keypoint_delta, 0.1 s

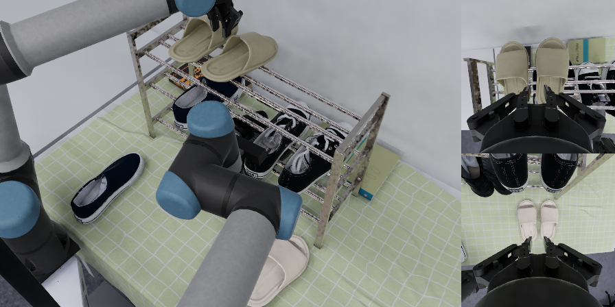R 11 804 496, 16 99 0, 77 -13 -62, 28. L -23 633 919, 5 98 19, 75 9 -66, 30. Camera 1065, 0 78 63, 100 0 0

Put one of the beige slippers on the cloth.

R500500500497501503504499497 L503516504496501502504502497
